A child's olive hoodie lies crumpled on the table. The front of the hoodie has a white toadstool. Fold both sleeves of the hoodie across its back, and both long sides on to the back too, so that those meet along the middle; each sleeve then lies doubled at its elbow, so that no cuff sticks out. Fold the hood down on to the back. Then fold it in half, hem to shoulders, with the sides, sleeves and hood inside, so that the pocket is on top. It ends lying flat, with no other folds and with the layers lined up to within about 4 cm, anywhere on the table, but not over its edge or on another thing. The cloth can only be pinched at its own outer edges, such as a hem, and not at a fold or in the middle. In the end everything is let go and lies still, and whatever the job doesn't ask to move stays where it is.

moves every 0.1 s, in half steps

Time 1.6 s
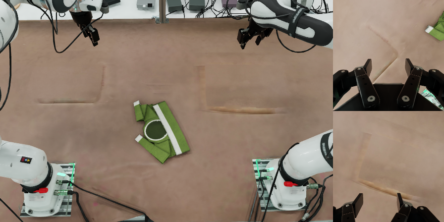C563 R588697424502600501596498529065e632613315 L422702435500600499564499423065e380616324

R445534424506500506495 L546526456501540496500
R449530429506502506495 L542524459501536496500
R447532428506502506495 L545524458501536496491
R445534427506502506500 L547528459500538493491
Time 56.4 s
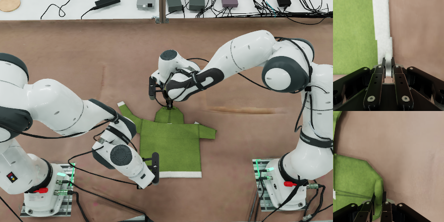C563 R506781398500599486499514599014e593646363 L478778307515599500501500400012e405622321

R503442538
R506426552
R510422564
R510424572
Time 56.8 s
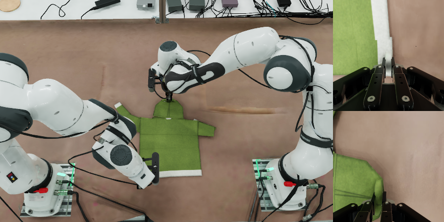C563 R506774406500599488500512599014e594646364 L478778307515599501501500400012e405622321

R508444578
R504462580493498500490
R500490582493498500490
R495512579492498502490
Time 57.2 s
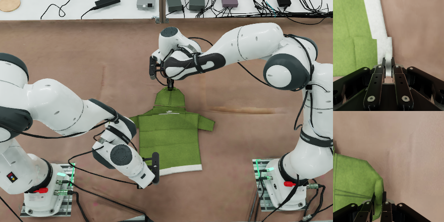C563 R508768419501599489500511599014e595647366 L478778308515599501501500400012e405622321

R491520557492500502490
R491532542492500502490
R492532530492498502490
R492530526492498502490
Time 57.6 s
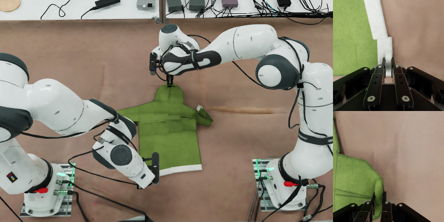C563 R507773426501599488501512599014e593654370 L478778307515599500501500400012e405622321

R494526523493498500490
R496514517494498501490
R497510505
R498508496
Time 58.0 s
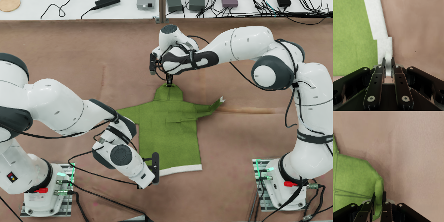C563 R507777429500599487501513599014e592658372 L478778307515599500501500400012e405622321

R499508490
R499508487
R497510486
R498512484
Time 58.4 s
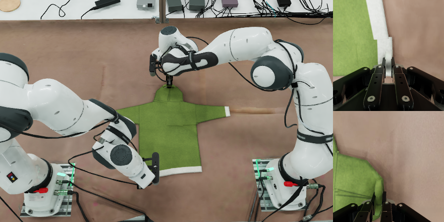C563 R506778428501599486501514599014e591659372 L478778307515599500501500400012e405622321

R499510487
R499506490
R502502494
R502498494
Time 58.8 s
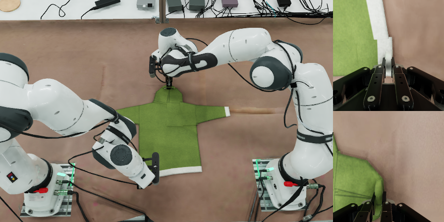C563 R506780427500599486500514599014e591659372 L478778307515599500501500400012e405622321

R502498494
R502498494
R502498494
R502498494
R503498495
R503498495
R503496495
R503496495
R503496495
R503496495
R503496495
R503496495
R503496495
R502494497
R502494497
R502494497
R502494497
R501494498
R501494498
R501494498
R501494498
R501494498
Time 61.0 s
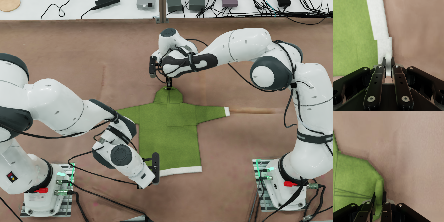C563 R506780427500599486499514599014e591659372 L478778307515599500501500400012e405622321

R501492498498500499529 L500498500500500500530
R501490498498500499529 L500494500500500500530
R502492497498500499529 L500494500500500500530
R502494497498500499519 L499494502500500500521
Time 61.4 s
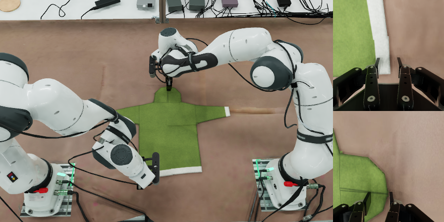C563 R506779427500599486499514599040e591658372 L479778307515599500500500400038e404622321

R512452501498500499505 L491456511500498500508
R521410505 L481414521
R543392505 L476410539502488501500e393450339
R559390501500502500500 L460416563509478501500e395454319
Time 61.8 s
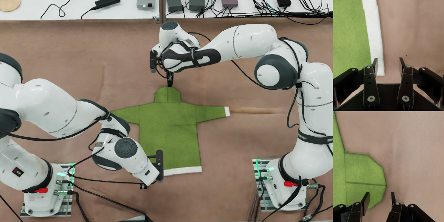C563 R508769429500599488499512599043e594654370 L482772305515599493503492400042e400620318

R573402496501502498500 L448430581514470504500e404462313
R584424489 L443446592518464505500e421474331
R589438485499500497500 L447460597518460505500e438484359
R590446484500500500500 L457468596518462505500
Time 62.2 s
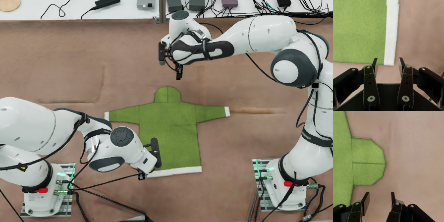C563 R520757431501600490499510600043e601642365 L478765314513599496518493402042e392616304

R563464485 L469480571515474503500
R562464486 L474488564512474503500
R564462490501502503500 L473492561511470502500
R572458493502502504500 L471494568508462503500
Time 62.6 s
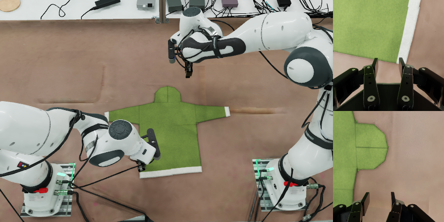C563 R530752430502600491499509600043e607635361 L476763322512599499529495405042e390615300

R554464495 L475492555508470503500
R557460495502502504500 L473492559509468504500
R560456492502500504500 L472490563511466502500
R568452495505500503500 L471490572511462502500
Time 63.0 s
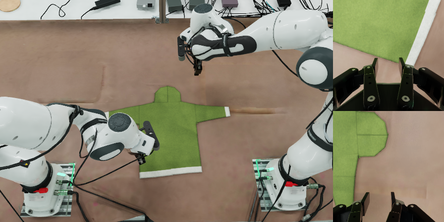C563 R541747430502600493499507600043e612629355 L474764329511599499542495409042e390615301

R551462496 L474490560512470503500
R555458496 L470490562512470503500
R558456496504502505500 L468490565511468505500
R569452498504502505500 L464490572513464506500
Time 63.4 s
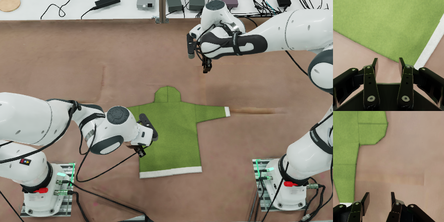C563 R551742430502600495499505600043e617624349 L472764336511599500554494416042e390615302

R553460500 L468488563513472506500
R558458500 L467488564514470504500
R559454501505500503500 L465488566514468504500
R568450502505500503500 L461488575514464504500
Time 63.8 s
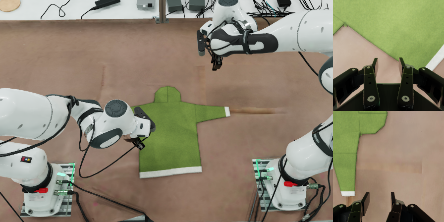C563 R561737430502600497499503600043e620620342 L469764343510599502565495424042e390615303

R551458503505502503500 L465488563513472506500
R555456501504502505500 L461488565513472506500
R558454500 L458488566513468506500
R568450502 L455488574513464506500
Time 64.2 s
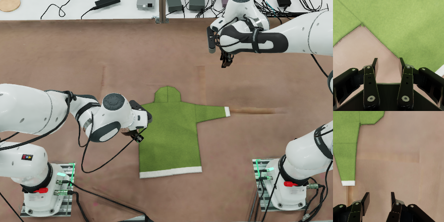C563 R571732431502600499499501600043e623617336 L466763350509600503574495433042e391615304

R551458503 L462488561513472506500
R529468500 L453488570513468506500
R505478496 L448488578513460506500
R492486494 L450488570513464506500
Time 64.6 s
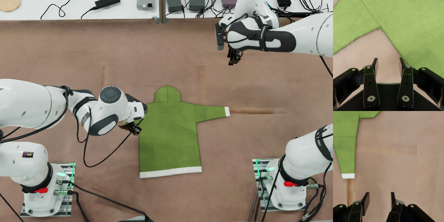C563 R577728431501600500500500600043e625616331 L461763358508600505584496445042e390615306

R492490497 L443488577514462507500
R491492499 L438488581514458507500
R491492499 L446488570513464506500
R493492500 L439488572513462506500
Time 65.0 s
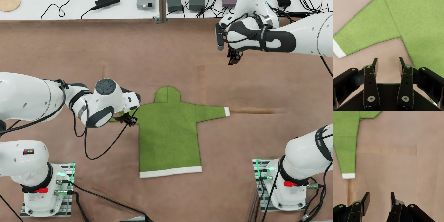C563 R577728431501600500500500600043e625616331 L455763368506600507592497460042e390615308

R493492500 L434490576514458504500
R493492500 L445490564513464506500
R493492500 L437496569514462504500
R493492500 L433500571514458504500
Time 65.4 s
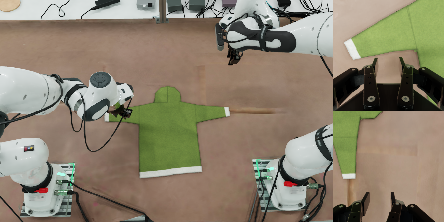C563 R577728431501600499500501600043e625616331 L448763377504599510597498477042e390615310

R493492500 L447502558514464504500
R493492503 L435514543513462502500
R495492504 L432524526512462501500
R495494504 L434528516510466499500
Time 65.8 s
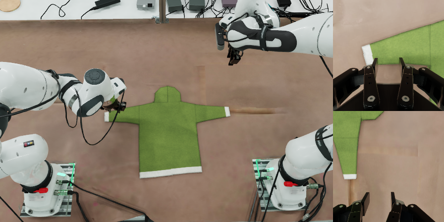C563 R577728430500600499500501600043e625616331 L439765384500599514600500495042e390615312

R495496504 L439534505507476500500e488500528
R494496506 L451534498506484499500
R494496506 L462534492504490498500
R494496506 L473532487502492494500
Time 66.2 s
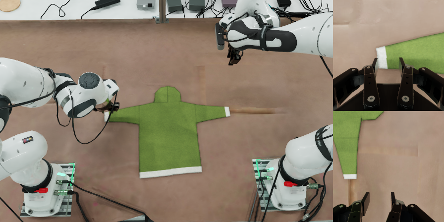C563 R576728430500600499500501600043e625616331 L430769385497599517600503501042e388615315

R494496506 L480526487502494494500
R495496504 L485522487500494493500
R495498504 L489518488502494494500
R497500505 L492518487502494494500
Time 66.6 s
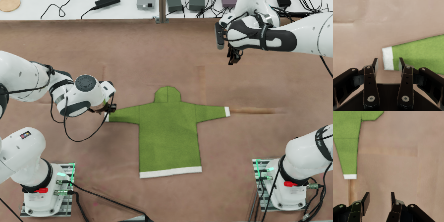C563 R576727431500600499500501600043e625616331 L426771385497598517600503501042e384616321

R498502503 L494518484499494494500e452506550
R498502503 L497518483497494493500
R498502503 L503514485497496493500
R498502503 L508508488499496494500
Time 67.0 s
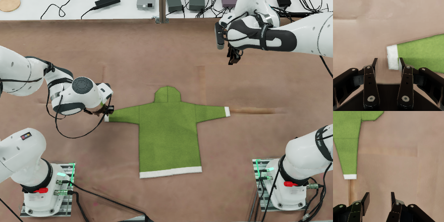C563 R576727431500600499500501600043e625616331 L424774384498599516600501502042e379616326

R498502503 L512504493
R498502503 L512500496
R498504503 L511498498
R498504503 L511498498
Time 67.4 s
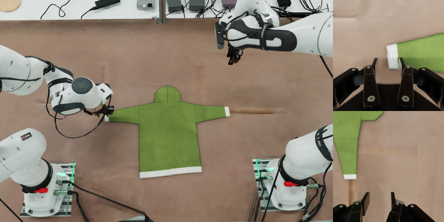C563 R576727431500600499500501600043e625616331 L424774383499599516600501502042e378616327

R498504503 L511500498
R498504503 L511500498
R498504503 L511500498
R499504502 L509500497
R499504502 L509500497
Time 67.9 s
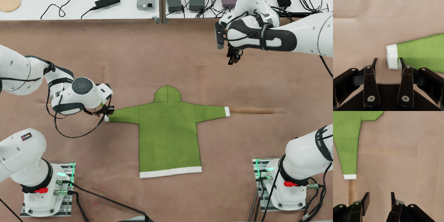C563 R576727431500600499500501600043e625616331 L424774383499599516600501502042e378616327

R501504503 L509500497
R501504503 L508500498
R501504503 L508500498
R499504502 L507500497
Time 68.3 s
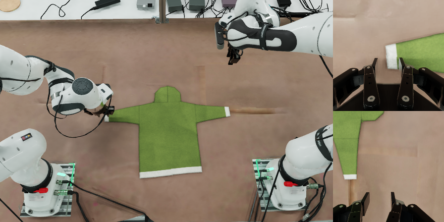C563 R576727431500600499500501600043e625616331 L425774383499599517600501503042e379616327

R499502502 L507500497
R498502503 L506500499
L506500499
L506500499
L507500497
L505500496
L504500498
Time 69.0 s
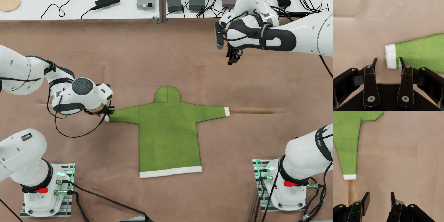C563 R576727431500600499500501600043e625616331 L425774383499599517600500503042e378616327

hold
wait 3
L502500497491500499500
L503500495479500498500
L502500494471504500500
